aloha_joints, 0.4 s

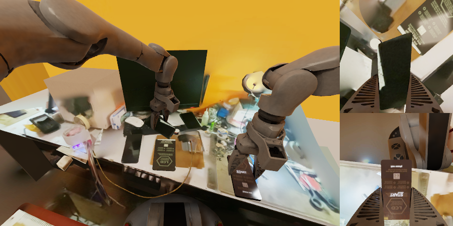R joints 80 -68 -161 -138 -6 21 66, 167 -236 65, 0 0 -100, 19 98 0, 74. L joints -41 5 136 -61 -32 -3 -66, 473 77 46, 11 12 -99, -70 71 0, 79. Base. Camera -120 23 508, 84 0 -55, 0 -100 0
[-0.708, 0.085, 2.381, -1.059, -0.552, -0.057, -1.144, 0.66, 1.392, -1.192, -2.804, -2.403, -0.097, 0.369, 1.156, 0.62, 0.000, 0.000, 0.000]

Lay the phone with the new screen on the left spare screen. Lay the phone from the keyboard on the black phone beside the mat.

[-0.884, 0.081, 2.444, -1.304, -0.639, 0.049, -1.082, 0.57, 1.434, -1.152, -2.838, -2.402, -0.082, 0.372, 1.125, 0.55, 0.000, 0.000, 0.001]
